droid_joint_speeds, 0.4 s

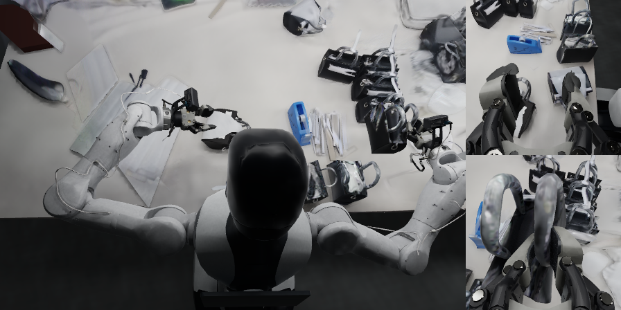R joints -122 -29 157 -85 -12 -43 42, 392 -635 393, 92 18 -34, 20 -98 4, 15. L joints 139 15 -150 -112 -6 -47 -16, 381 126 467, 14 -93 -34, -99 -16 4, 48. Camera -45 52 1327, 32 0 -95, -1 -100 0

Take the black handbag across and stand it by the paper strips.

[0.00, -0.23, 0.12, 0.22, -0.22, -0.23, -0.08, 1.00, 0.00, 0.00, 0.00, 0.00, 0.00, 0.00, 0.00, 0.60]
